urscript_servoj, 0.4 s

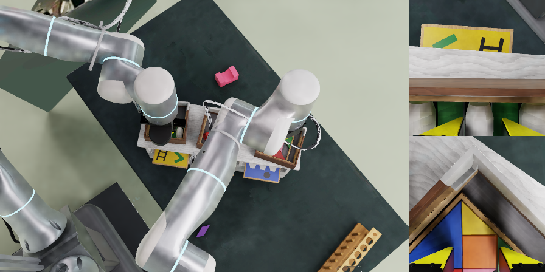R joints 43 -69 -35 57 -11 9 -52, 788 -136 185, -1 0 -100, 98 -19 -1, 35. L joints -22 -35 3 99 45 20 87, 512 107 180, -1 1 -100, -75 66 1, 25. Camera 362 -313 1533, 17 23 -96, 81 -59 0
servoj([0.7446, -1.2005, -0.6190, 1.0028, -0.1954, 0.1638, -0.9082]) # right
rq_move(150) # right
servoj([-0.3776, -0.6147, 0.0523, 1.7195, 0.7871, 0.3419, 1.5118]) # left
rq_move(179) # left

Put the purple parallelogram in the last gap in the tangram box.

servoj([0.7835, -1.1173, -0.6068, 1.0109, -0.1741, 0.1438, -0.9160]) # right
rq_move(134) # right
servoj([-0.4591, -0.6078, 0.0091, 1.6602, 0.7705, 0.2411, 1.4997]) # left
rq_move(147) # left
